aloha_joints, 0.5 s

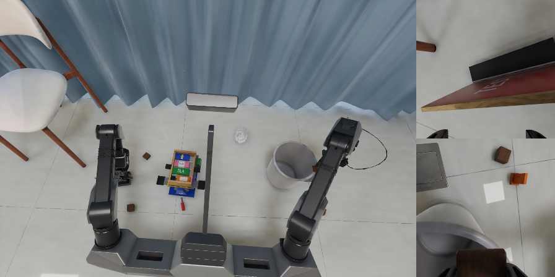R joints -40 131 -103 52 27 58, 299 -546 296, -16 25 -95, -97 15 20, 36. L joints 14 141 -48 -41 23 15, 236 506 139, -5 52 -85, -6 -85 -52, 64. Camera -122 -13 1284, 49 1 -87, 6 -100 2
[0.252, 2.467, -0.836, -0.716, 0.405, 0.259, 0.68, -0.698, 2.279, -1.793, 0.912, 0.476, 1.012, 0.38]

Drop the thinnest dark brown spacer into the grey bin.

[0.210, 2.525, -0.855, -0.725, 0.490, -0.035, 0.69, -0.538, 2.286, -1.872, 0.953, 0.467, 1.133, 0.00]
